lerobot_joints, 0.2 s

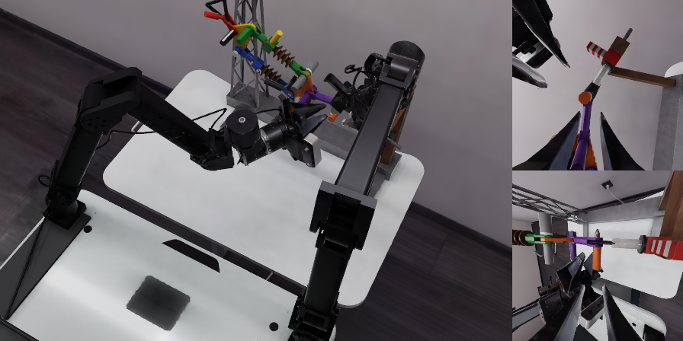R joints 6 97 110 -86 -30 13, 338 -186 349, 20 53 -82, 0 -84 -54, 27. L joints -57 116 67 57 -24 84, 372 -134 297, 84 -54 9, -3 -21 -98, 29. Camera -399 -397 1233, 51 27 -82, 48 -88 0
{"right_j1.pos": 6.0, "right_j2.pos": 97.1, "right_j3.pos": 110.4, "right_j4.pos": -85.7, "right_j5.pos": -30.4, "right_j6.pos": 13.3, "right_grip.pos": 31, "left_j1.pos": -57.4, "left_j2.pos": 115.9, "left_j3.pos": 66.6, "left_j4.pos": 57.3, "left_j5.pos": -24.3, "left_j6.pos": 83.9, "left_grip.pos": 33}

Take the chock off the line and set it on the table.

{"right_j1.pos": 7.1, "right_j2.pos": 88.7, "right_j3.pos": 101.7, "right_j4.pos": -74.1, "right_j5.pos": -23.2, "right_j6.pos": 18.5, "right_grip.pos": 32, "left_j1.pos": -59.4, "left_j2.pos": 111.4, "left_j3.pos": 59.6, "left_j4.pos": 60.5, "left_j5.pos": -27.1, "left_j6.pos": 81.6, "left_grip.pos": 35}
